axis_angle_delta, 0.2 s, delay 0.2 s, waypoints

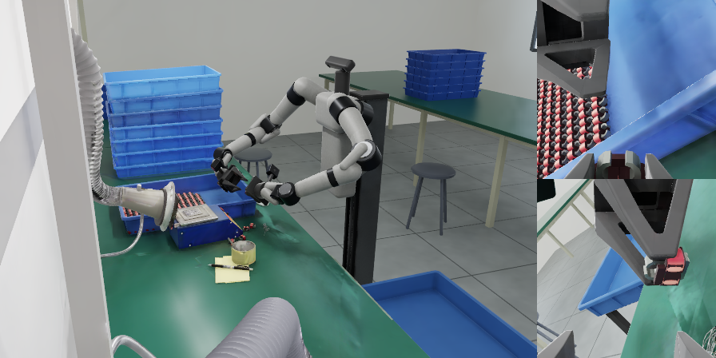R 402 -5 147, -36 93 0, 71 27 -64, 41. L 394 73 142, 19 -91 -36, -72 12 -68, 20. Camera 890 1714 818, -31 -89 -34, -94 33 0

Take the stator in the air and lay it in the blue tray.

right position: 0.1 0.1 0.1; rotation: -0.75 -0.56 -0.36 0.7; gripper: 4.2
left position: -0.7 -1.9 0.8; rotation: -0.87 -0.38 -0.33 8.0; gripper: 1.0
